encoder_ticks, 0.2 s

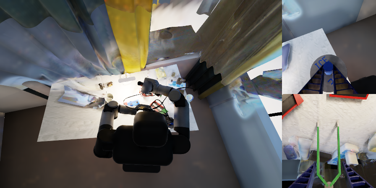R joints -97 -26 99 -69 -77 88 -127, 452 -172 133, 13 -48 -87, 96 28 -1, 53. L joints -60 18 -79 -102 62 31 104, 145 -255 147, -23 -83 -51, -97 26 1, 18. Camera 42 21 1297, 30 0 -95, 3 -100 1
947,1751,3175,1259,1174,3049,607,53,1365,2256,1154,889,2751,2403,3235,18

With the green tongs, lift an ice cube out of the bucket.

965,1770,3177,1299,1174,3037,604,51,1355,2263,1174,856,2742,2425,3207,0
